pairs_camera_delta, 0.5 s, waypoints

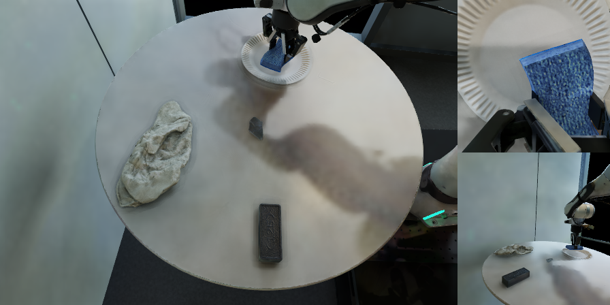R 148 -289 875, 0 45 89, 68 65 -33, 53. Camera 717, 0 -45 -89

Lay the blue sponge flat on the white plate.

position x=+4 y=-26 z=+48 rotation rx=+0.1 ry=-0.9 rz=-2.7 grip=-40
